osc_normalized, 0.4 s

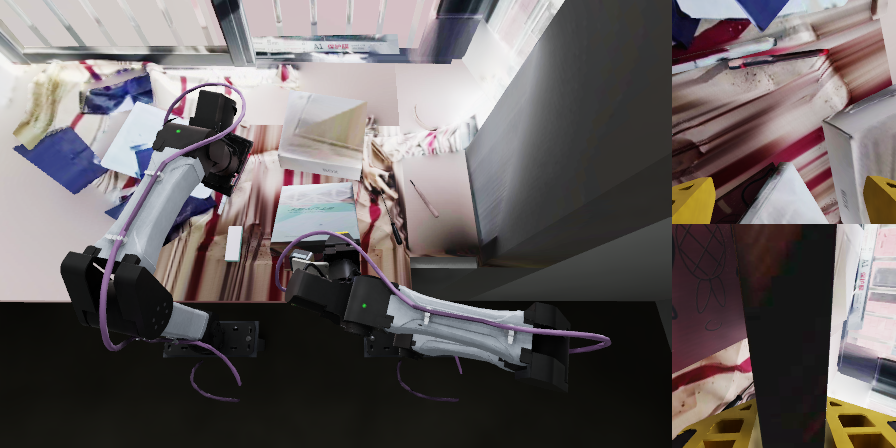R 180 -62 171, 82 5 -57, 57 6 82, 23. L 357 171 173, 38 2 -93, 86 -39 34, 71. Camera -38 -43 863, 35 -2 -94, 0 -100 2

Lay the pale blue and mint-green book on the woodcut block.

[-0.026, -0.031, -0.043, -0.074, 0.055, 0.026, 1.00, 0.000, 0.000, 0.000, 0.000, 0.000, 0.000, -0.53]
